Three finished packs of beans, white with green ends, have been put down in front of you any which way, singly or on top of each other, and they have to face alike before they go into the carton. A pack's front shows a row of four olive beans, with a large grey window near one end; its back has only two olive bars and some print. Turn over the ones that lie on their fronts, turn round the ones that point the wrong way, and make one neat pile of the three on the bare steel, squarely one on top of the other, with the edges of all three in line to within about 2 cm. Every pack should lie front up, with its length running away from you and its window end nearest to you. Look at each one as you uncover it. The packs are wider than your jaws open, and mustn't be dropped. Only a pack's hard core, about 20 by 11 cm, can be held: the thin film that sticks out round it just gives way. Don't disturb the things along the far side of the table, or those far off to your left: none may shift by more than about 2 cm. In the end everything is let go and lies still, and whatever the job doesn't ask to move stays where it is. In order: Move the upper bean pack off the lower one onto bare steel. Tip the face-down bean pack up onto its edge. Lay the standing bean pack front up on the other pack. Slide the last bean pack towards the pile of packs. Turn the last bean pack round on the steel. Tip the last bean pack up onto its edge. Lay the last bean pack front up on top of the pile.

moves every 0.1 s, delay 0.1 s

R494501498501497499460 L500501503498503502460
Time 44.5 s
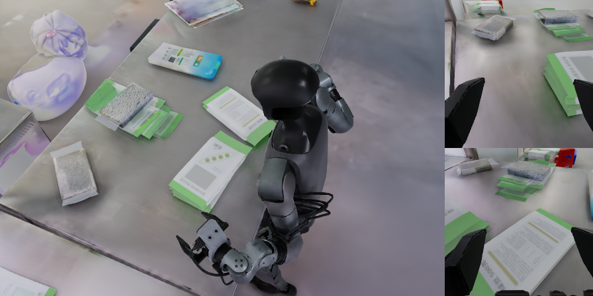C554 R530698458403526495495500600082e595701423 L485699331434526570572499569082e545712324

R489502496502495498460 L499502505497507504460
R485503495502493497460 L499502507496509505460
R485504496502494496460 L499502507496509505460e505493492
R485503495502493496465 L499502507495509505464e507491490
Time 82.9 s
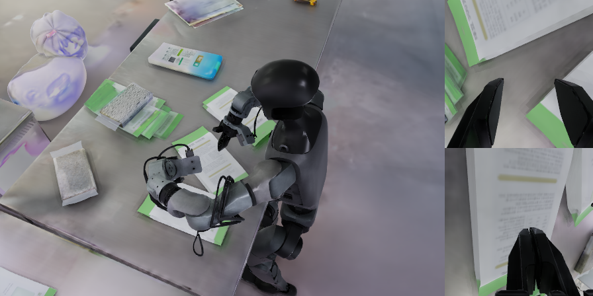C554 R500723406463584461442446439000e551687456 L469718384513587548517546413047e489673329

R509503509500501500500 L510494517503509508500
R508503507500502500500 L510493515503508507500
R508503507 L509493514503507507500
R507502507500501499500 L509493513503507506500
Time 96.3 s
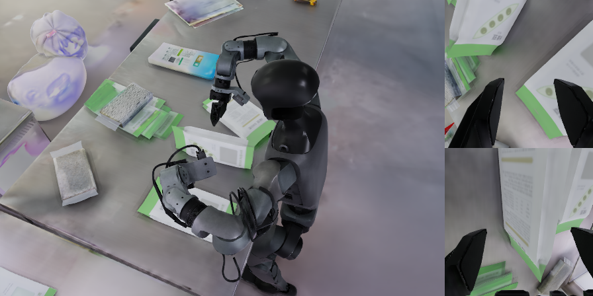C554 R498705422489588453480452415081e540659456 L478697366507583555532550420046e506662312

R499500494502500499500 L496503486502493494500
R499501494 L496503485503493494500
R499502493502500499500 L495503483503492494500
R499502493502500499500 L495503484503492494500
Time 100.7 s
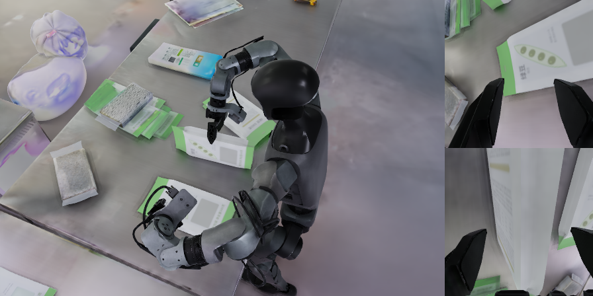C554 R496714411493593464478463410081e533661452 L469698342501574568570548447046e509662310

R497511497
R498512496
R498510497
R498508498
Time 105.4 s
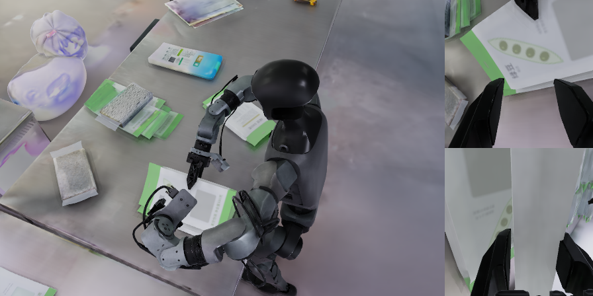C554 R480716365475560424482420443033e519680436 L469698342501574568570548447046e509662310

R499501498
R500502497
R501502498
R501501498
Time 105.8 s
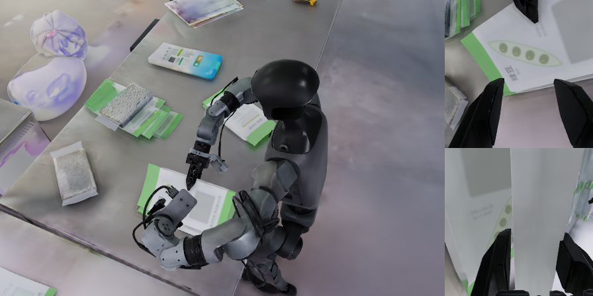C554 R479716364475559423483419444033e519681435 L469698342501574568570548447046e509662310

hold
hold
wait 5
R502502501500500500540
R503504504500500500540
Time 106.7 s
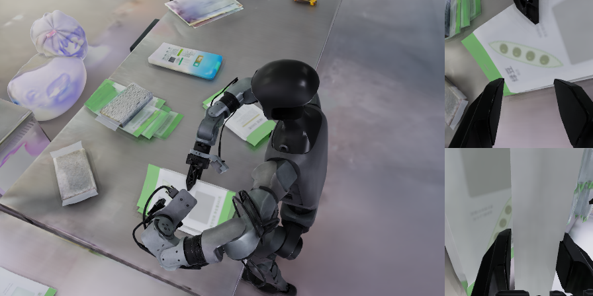C554 R479717364474559423484419444039e520681436 L469698342501574568570548447046e509662310

R504506508500500500540
R503508512500500500522
R503509514500500501508
R504511515
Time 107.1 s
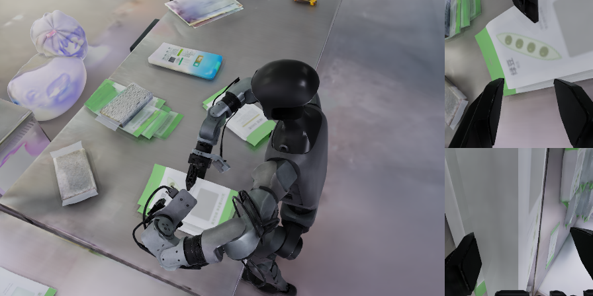C554 R481719367475558423483419444081e521682438 L469698342501574568570548447046e509662310

R504509515
R504507514
R505503515
R506501517
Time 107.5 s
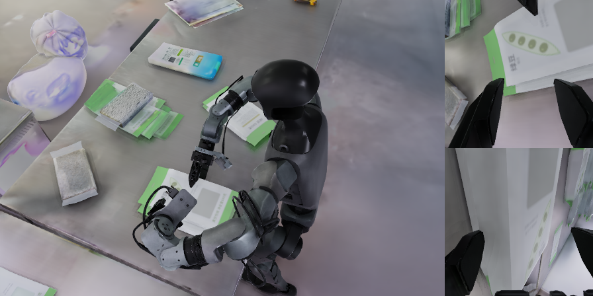C554 R482722372474558423484418445082e524683440 L469698342501574568570548447046e509662310

R504498512
R501494504
R496495492
R492497484
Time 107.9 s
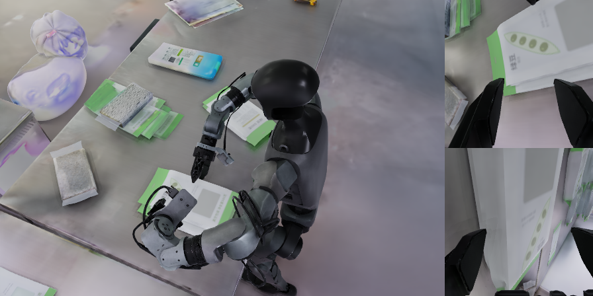C554 R483721373475558422486419444082e524682441 L469698342501574568570548447046e509662310

R490500483
R489502487501503498500
R493502492
R495502496
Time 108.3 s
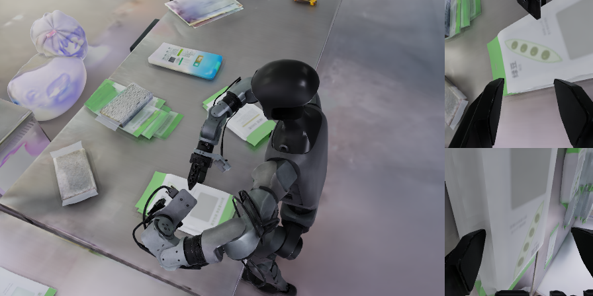C554 R481720366475558422485418444082e522683438 L469698342501573568570548447046e509662310

R500500507
R503498516
R507482519
R508467517e510490518
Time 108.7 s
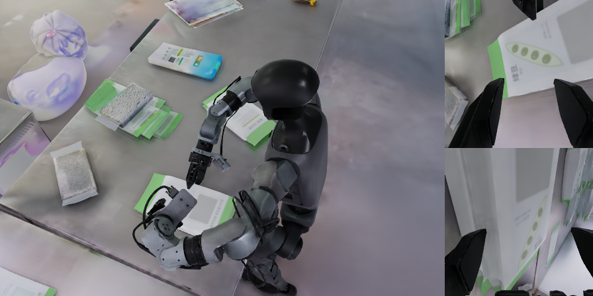C554 R481719370473559423484419444082e522682439 L469698342501573568570548447046e509662310

R506472510e507493511
R503485503
R501497502
R500500503
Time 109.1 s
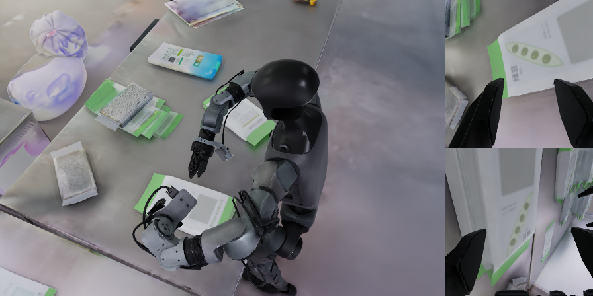C554 R482712372474558423485419444082e524680442 L469698342501573568570548447046e509662310

R500500503
R500501503
R500501502
hold
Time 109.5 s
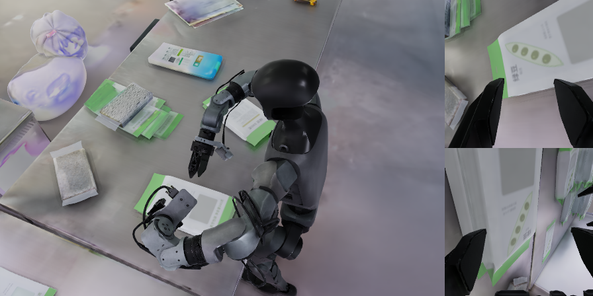C554 R482712372474558423484419444082e524680442 L469698342501574568570548447046e509662310

hold
hold
hold
R500500506499502499460 L499501506499500499460
R500501512499504497460 L499502512499500498460
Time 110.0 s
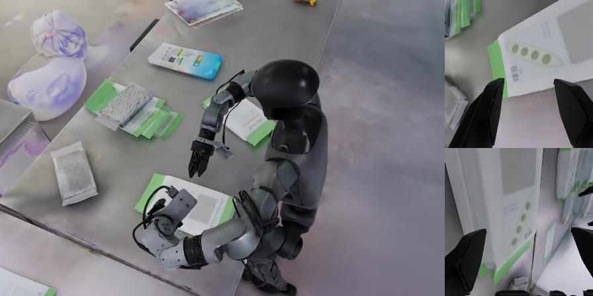C554 R483712373474558423483419444067e525680443 L469698342501574568571547447031e509662310

R500501515499505496460 L499503517500500498470
R500501514498505496460 L499503519500501498489
R500501514498505496465 L499503519500501498500
R500501514498505496482 L498503519
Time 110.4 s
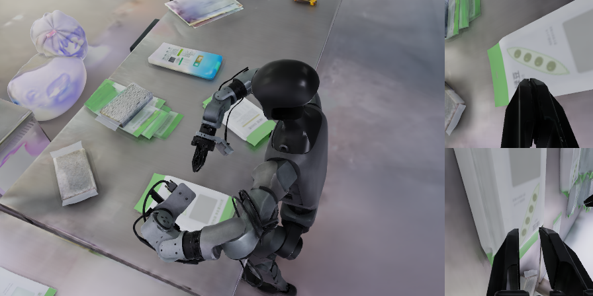C554 R482713379472559424475419447000e527680446 L469699347503574567572545447000e508662310

R500500510499503497500 L499502514500500499500
R500500510498504496500 L499502514500501498500
R501501512498504496500 L499501516
R500502515498505496500 L498501518500501498500
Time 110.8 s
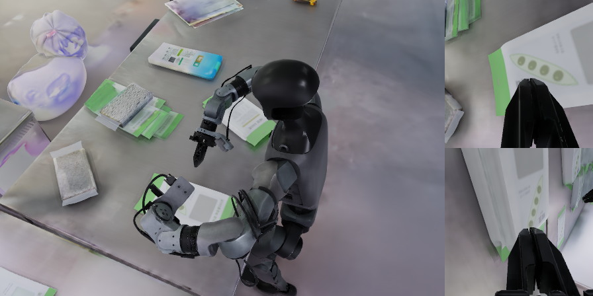C554 R482713383470559425468420450000e530680448 L468701352505574567574543447000e507663311

R501501514498505496500 L498502519
R500501514498505495500 L498502519500501498500
R500501515498505495500 L499502519
R500501511499504497500 L499500514
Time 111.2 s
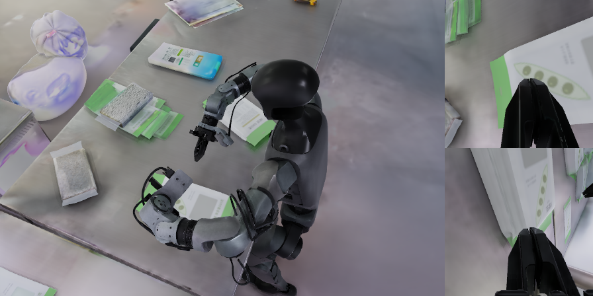C554 R483713388469559425461421454000e532679450 L467702358507574567575540447000e505664312

R500501512499505497500 L500500514500500499500
R501501513499505496500 L500500517
R501501515498505495500 L500501520500501498500
R501502515498505495500 L500501519
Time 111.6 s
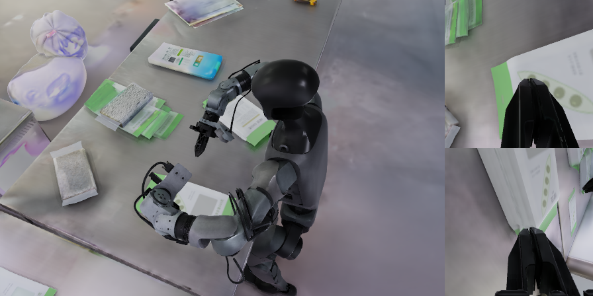C554 R483713393468559426454422457000e535679452 L467703362509574567576538448000e503665313

R501502516498506495500 L499501519500501499500
R501502517498506495500 L500501519500501499500
R501501510499504497500e507504502 L500500514
R502501510499504497500e507504502 L501499513
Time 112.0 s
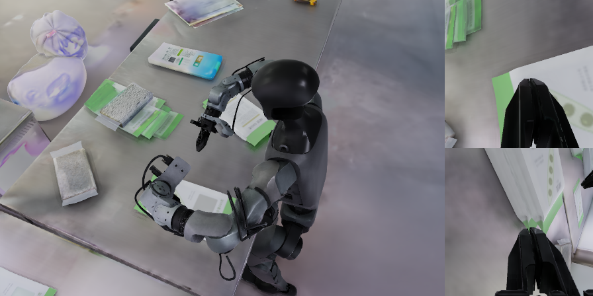C554 R484714398467560427447424462000e538679454 L467704368511574566577536447000e500666315

R502501512499505497500 L501499516500501500500
R503500514499506496500 L502500520500501499500
R503501515498506495500 L502500519500501498500
R504501515498506495500 L503500519
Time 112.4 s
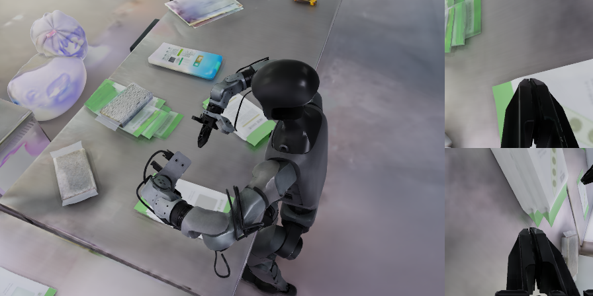C554 R484714402464561429441426466000e541679455 L468705372513574566578533448000e499667317

R504502514498505495500 L502499518501501499500
R504502515498506495500 L503499518
R505502515498506495500 L504499518501501499500
R505502516498507495500 L505500519
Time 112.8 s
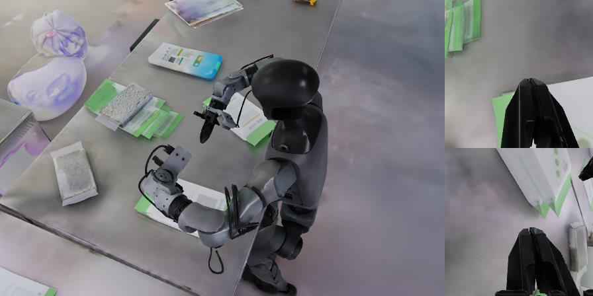C554 R486715407463562430435429472000e544678457 L469706378515573566579531448000e496669319

R506502515498506495500 L505500519500501499500
R506502514498506495500 L506500519e493509508
R506502513498505496500 L505500517500501499500e494509507
R506502513498505496500 L504497517
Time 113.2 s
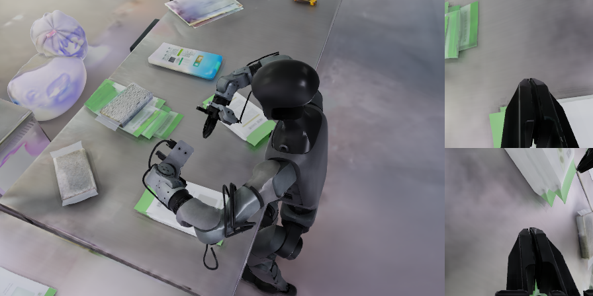C554 R488716412462562432429433478000e547676458 L471708383517573566581528448000e494671321

R507501514498506495500 L503496518501501500500
R507502515498507495500 L505498519
R507502515498507495500 L505498519501501499500
R507502515498506495500 L506498519
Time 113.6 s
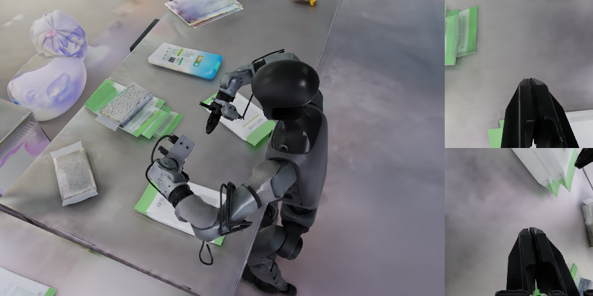C554 R490716417460563433424437485000e551675459 L472709388519573566581526448000e492673323

R506502514498505495500 L505498517500501499500
R507502514498505495500 L506499517
R507503516499507495500 L506499518501502499500
R507503517499507495500 L507499519501502499500
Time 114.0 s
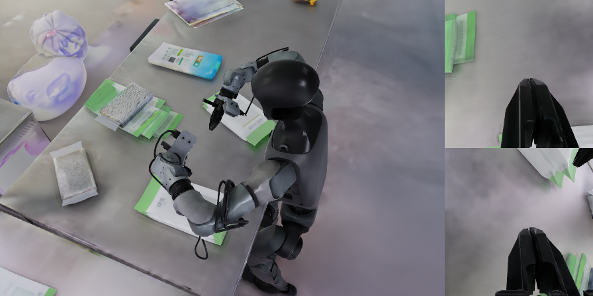C554 R493716422460564434420441491000e554674460 L474710394521573565582523448000e490674327

R507504517498507494500e510501501 L506498519501501499500
R507503516498507494500e509502500 L504498518501500499500
R505501516499507496500 L504498517
R504500516499506496500 L504498517501501499500
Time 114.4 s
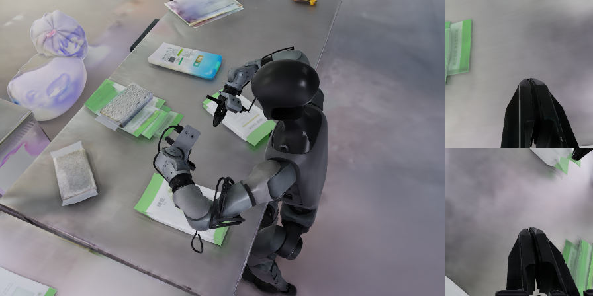C554 R495717426459565436416446498000e557674460 L476711399524572565582521447000e488676331

R506502516499506495500 L505497518
R507503518498507495500 L505497519501501499500
R508504519498508495500 L505498518501500499500
R508503518498507495500 L505498518501500499500
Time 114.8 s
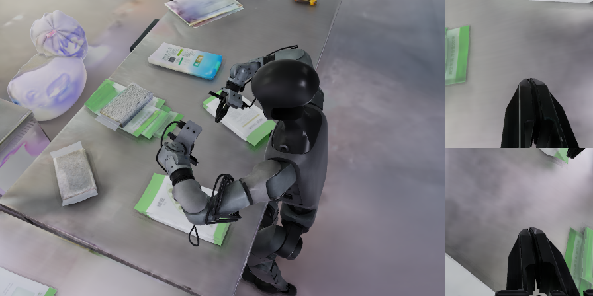C554 R497717431459566437413451505000e559673460 L478712404526571565583518447000e487677335

R507503516499506495500 L504497517
R507503516499506495500 L505497517501501499500
R509504517499507494500 L505497518e497507515
R510504518499508494500 L506497519501501499500
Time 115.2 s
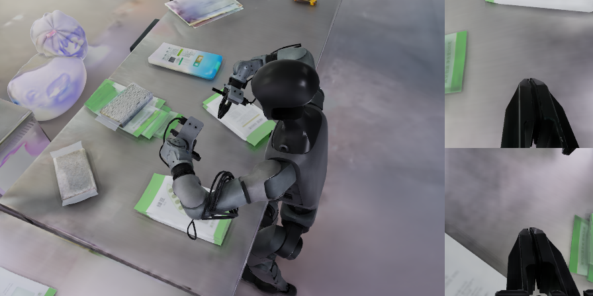C554 R499717436458567439411456511000e560672460 L479713409528570565584514448000e486679339

R510504518498508494500 L504496519
R509505519498508494500 L504497518501501500500
R509505517499507494500 L504496516
R510504517499506494500 L504496517501501500500
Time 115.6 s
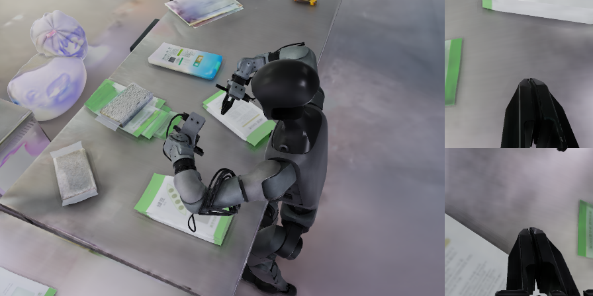C554 R501718440458568440410461519000e562670460 L481715414531570565584512448000e485681344

R511504517499507494500 L506496517
R512505518499507494500 L507497518501501500500
R513505518499507494500 L508497517
R513505518499507494500 L508496518501501500500
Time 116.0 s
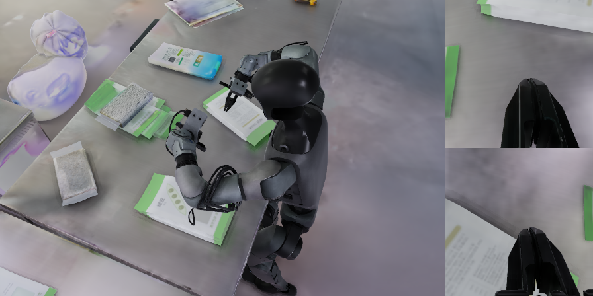C554 R504719445458570442409467526000e563670460 L483716419532569565585510448000e485682348

R512504517499508494500 L508496517501501500500
R513504517499507494500 L509496516501501499500
R514504517499507494500 L510496516
R515505517499508494500 L510496517501501500500
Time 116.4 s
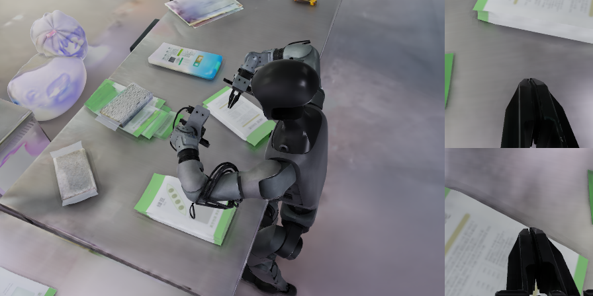C554 R507719449459571443409473532000e564669460 L486717424534569565585507448000e486683352

R515504516499508494500 L510496517501501500500
R515504516499507494500 L511496516501501499500
R515504517499507494500 L511496516
R512504514500506495500 L508495513
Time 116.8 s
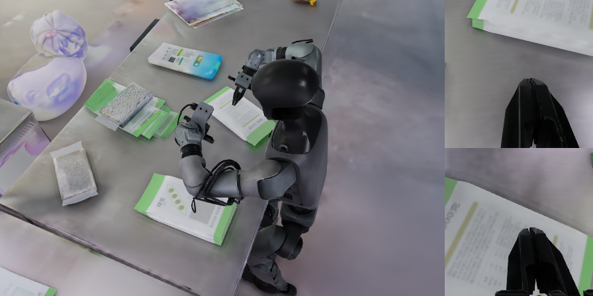C554 R511720453459572444410479539000e566668460 L490718428536568564585504448000e486684356

R513504514500506495500 L508494512502501500500
R515504514500506495500 L510495513
R517504516500507494500 L513495515502502499500
R517504516500507494500 L513496515
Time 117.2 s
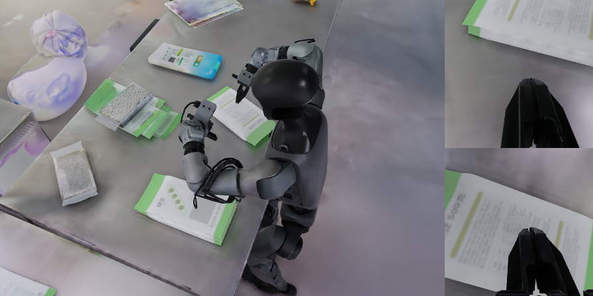C554 R514720456459573446412483544000e567668459 L492719432537567565586503448000e487685359

R517504516500507494500 L512496515501501500500
R516504515500507494500 L511496514501501500500e505505513
R515503514500506495500 L510496513e505504512
R512503511500505496500 L505494510
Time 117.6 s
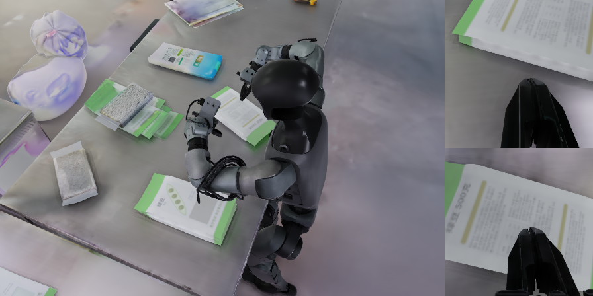C554 R518721460459574447414488550000e568667459 L496719436539566565586500449000e489687363

R512503511500504496500 L505495508501501501500
R512503511500504495500 L507495509
R513504512501505495500 L509495510502502500500
R512505510500505495500 L508494510
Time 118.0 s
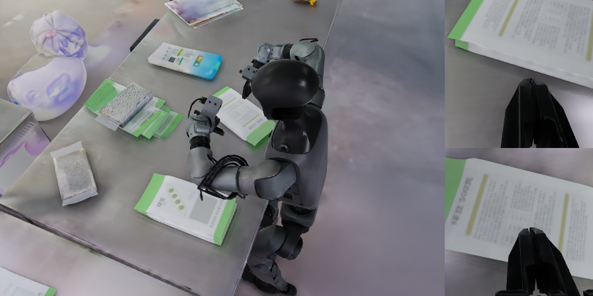C554 R520721462459575447415490552000e568667459 L498720437539566564586499449000e490688365

R512504510500505495500 L507494510
R511503511500505496500 L507494509
R511504509500504496500 L507494509502502501500
R511504509501504496500 L507494508
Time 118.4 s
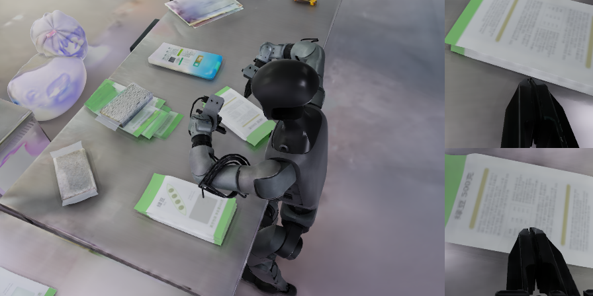C554 R522721464459575448417493555000e568667459 L499721439540565564586498449000e490688367

R510504507501503496500 L506494508
R511504507500503496500 L507493508502502501500
R511504509500504496500 L506494508
R511504509501504496500 L506493509502502501500
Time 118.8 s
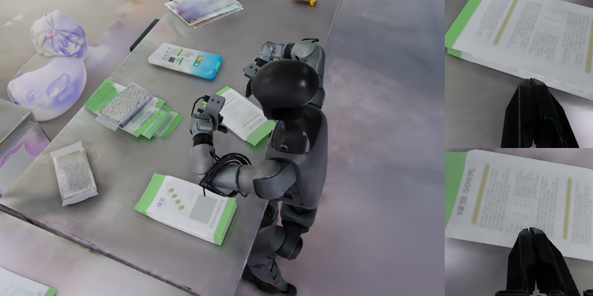C554 R523721465460576449418495557000e568667459 L500721440541565564586497449000e491689368

R510504508501504496500 L506493509502502501500
R511504508500504496500 L507493508502502502500
R511503509500504496500 L507492508503502502500
R511504509501504496500 L507493508503502502500
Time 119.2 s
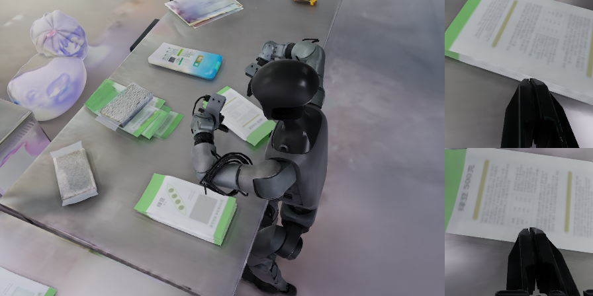C554 R524721466460576449419497559000e568668459 L501722441541565564586496450000e492689369

R510504507501503496500 L508493508502502501500
R509504506501503497500 L506493507502502501500
R508503506501503497500 L504493505502502502500
R508503505501502497500 L504493505502502502500
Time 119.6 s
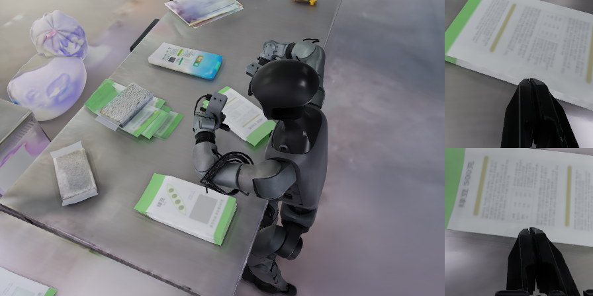C554 R525722467460576449420498559000e568668459 L502722442541565564586496449000e492689370

R507503505501502497500 L504492505502502502500
R507503505501502497500 L504492505502502502500
R506502504 L504494504502502502500
R504501503 L503496502
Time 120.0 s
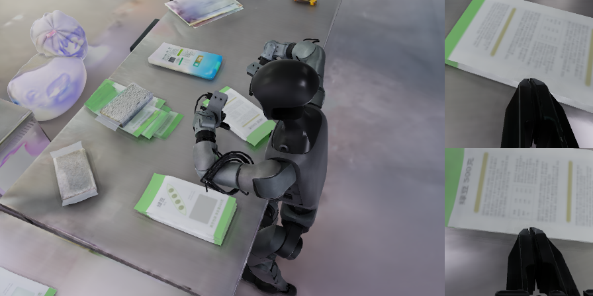C554 R526722468461577450420499560000e569668459 L503720443541564565586497449000e492688370

R502501502 L501498501
hold
hold
hold
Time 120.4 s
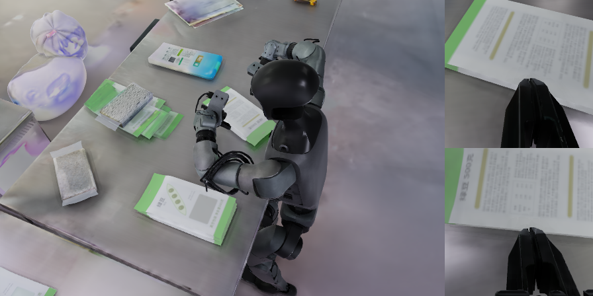C554 R527722468461578451421499561000e568668459 L503720443541564565585498448000e493689371

hold
R500506499 L499506501
R500512499 L499511501
R500516500 L499517500
R501514501 L500516499
R501514501 L500516499
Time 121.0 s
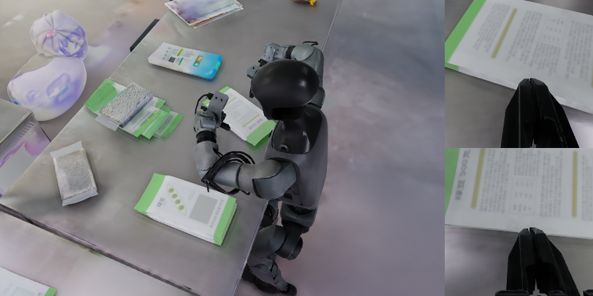C554 R526727468461577450421500561000e568671459 L502723444540564566586499448000e494690371

R501515500 L500518499
R501518500 L500520499
R501514501 L500517499
R501513501 L500516499
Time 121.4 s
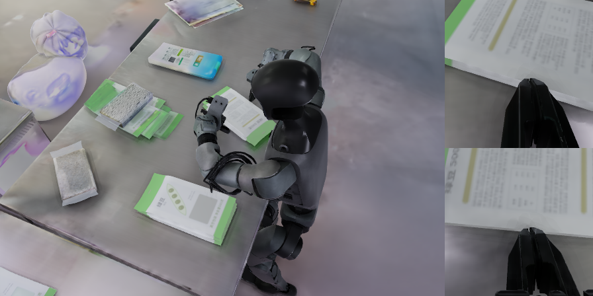C554 R526732468461577450421499562000e566675459 L502728445540563566586499448000e495692372

R501513500 L500517498
R497509497500499501500 L505512500499501498500
R494503495500498502500 L510505502500502498500
R491499493500498503500 L514501504501503498500
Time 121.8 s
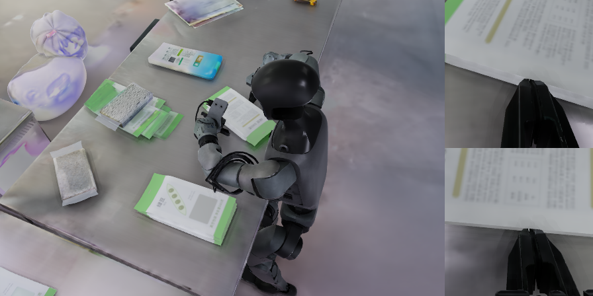C554 R526735468460577450421498562000e565678459 L503730446542563566585499448000e497693374

R489499490499497503500 L515499505501503497500
R492499492 L514499505501503497500
R489498491499498503500 L518497506502504497500
R486498488498497504500 L522495508503505496500
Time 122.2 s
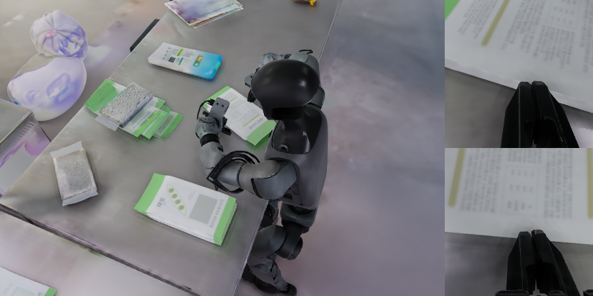C554 R525735467460577451422498562000e566677459 L504731446541563566585498448000e498693375

R483497483498496505500 L518494504503505497500
R479497478498496505500 L514494499503505497500
R477496474497495506500 L512493495502506497500
R479496475497494505500 L514494496503506497500
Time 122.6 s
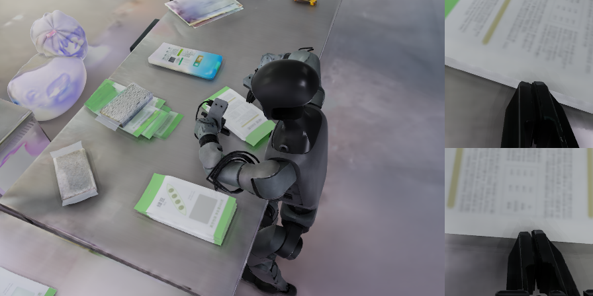C554 R522735465460578453423498563000e566675459 L501731445540564566586499449000e497693374

R479496475497493506500 L515494496502507496500
R478496474497492506500 L513494496503507496500
R477495472497491506500 L512494494502506496500
R477495472497491506500 L512494495503506497500
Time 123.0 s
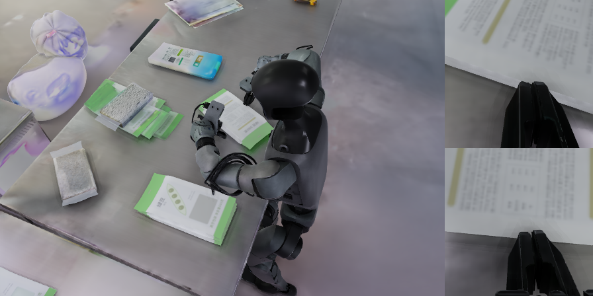C554 R520735462461579452421498561000e566673459 L498731441540565565586498449000e495693371

R478494471497491505500 L513494495503507496500
R478494471497492506500 L513494495503507496500
R477494470497492506500 L512494494502507496500
R477493470497493506500 L512494494502507496500
